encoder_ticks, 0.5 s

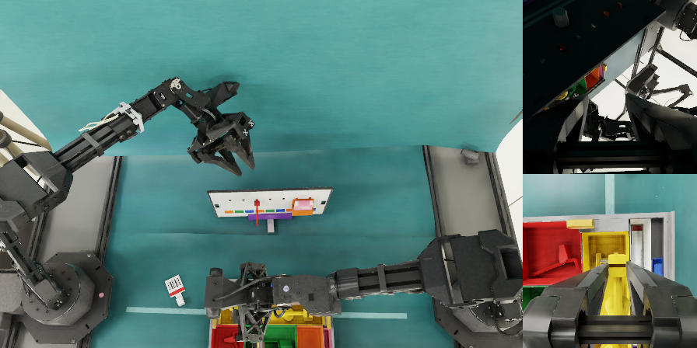R joints 3 25 4 -1 33 3, -18 73 78, 0 47 -88, 100 -1 0, 15. L joints 49 15 -5 -52 80 -21, 232 54 251, -46 -63 -63, 2 -71 70, 36. Camera -147 -4 1031, 42 3 -91, 2 -100 -2
2080,2334,2097,2042,2419,2086,15,2611,2222,1990,1457,2958,1813,36

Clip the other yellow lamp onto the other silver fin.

2088,2332,2102,2050,2411,2091,0,2611,2222,1990,1457,2958,1813,36
